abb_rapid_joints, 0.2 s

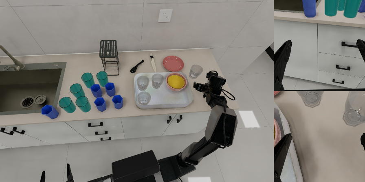R joints -33 97 -66 5 1 -2, 360 -574 122, 69 -42 -59, -51 -86 1, 105. L joints 0 0 0 -1 1 0, 126 341 86, 100 1 -2, 1 -100 1, 106. Camera -3 -3 869, 49 -16 -85, -28 -96 2
T_ROB_R: MoveAbsJ [-33.5,97.0,-65.8,5.2,1.1,-1.7], vmax, fine, tool0;
T_ROB_R: g_MoveTo 105.3;
T_ROB_L: MoveAbsJ [0.3,-0.1,-0.1,-0.9,1.5,0.0], vmax, fine, tool0;
T_ROB_L: g_MoveTo 106.0;

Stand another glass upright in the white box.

T_ROB_R: MoveAbsJ [-37.7,100.8,-69.6,4.9,0.9,-1.0], vmax, fine, tool0;
T_ROB_R: g_MoveTo 105.5;
